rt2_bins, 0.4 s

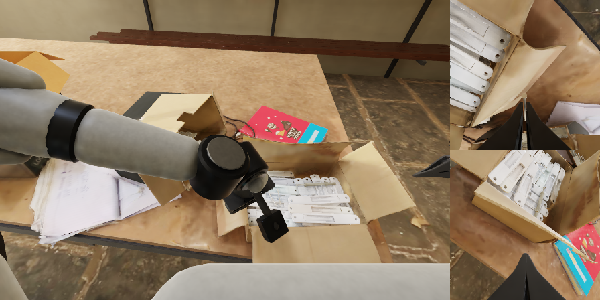R 372 -372 164, 7 83 -56, 75 32 58, 0. L 332 36 126, 22 14 -97, -53 85 0, 3. Base. Camera 65 62 553, 70 0 -71, 0 -100 0

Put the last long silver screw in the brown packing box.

0 128 128 128 128 128 128 255 157 82 111 130 129 112 255 128 128 128
